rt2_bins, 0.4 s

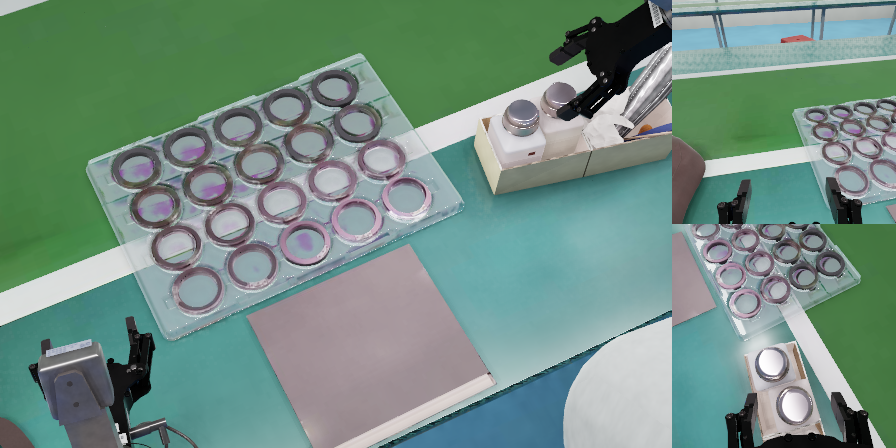R 542 -337 130, 27 55 -79, 90 -44 0, 70. L 466 230 138, 95 -14 -26, -15 -99 0, 70. Camera 12 196 996, 47 -23 -85, -43 -90 0

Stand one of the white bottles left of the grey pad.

0 130 125 107 128 128 128 64 128 128 128 128 128 128 0
